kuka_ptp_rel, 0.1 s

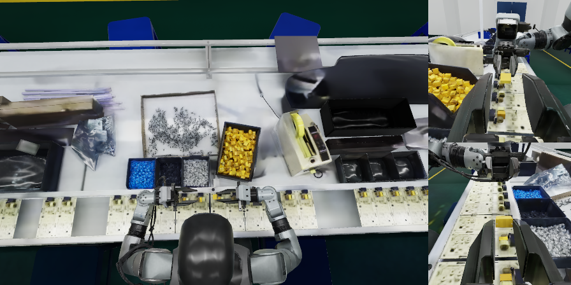R joints -20 -32 14 -3 25 -3 75, 203 -25 175, -4 99 -13, 100 3 -2, 16. L joints -11 41 -8 -4 -44 -7 -77, 200 62 205, 5 -99 13, -100 -5 1, 29. Camera 78 3 1079, 34 -1 -94, 1 -100 1

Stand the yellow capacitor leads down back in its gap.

R: PTP_REL {A1 -0.07, A2 1.75, A3 0.50, A4 1.96, A5 1.50, A6 -2.23, A7 0.55}
R: GRIP(0.0)
L: PTP_REL {A1 -0.47, A2 -0.83, A3 -1.26, A4 1.51, A5 -1.04, A6 -1.70, A7 -0.26}
L: GRIP(28.8)
